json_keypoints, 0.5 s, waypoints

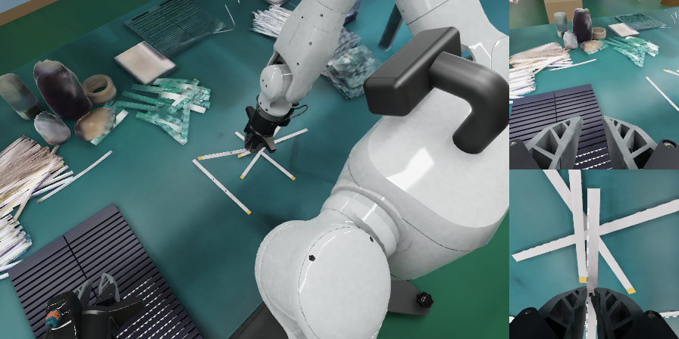R 367 -40 55, 18 29 -94, -93 35 -7, 9. L 250 416 256, 76 -30 -58, -36 -93 0, 19. Camera -9 310 798, 36 -36 -86, -71 -71 0
{"right": {"points": [345.3, -75.1, 167.5, 380.7, -45.4, 55.8, 354.0, -35.2, 53.7]}, "left": {"points": [159.0, 452.1, 325.7, 242.5, 398.1, 255.7, 256.8, 434.6, 255.5]}}

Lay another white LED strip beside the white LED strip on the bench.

{"right": {"points": [364.0, -7.9, 164.1, 380.4, 43.7, 56.6, 361.5, 38.3, 53.0]}, "left": {"points": [159.1, 452.0, 325.8, 242.8, 398.7, 255.8, 256.6, 433.9, 255.6]}}
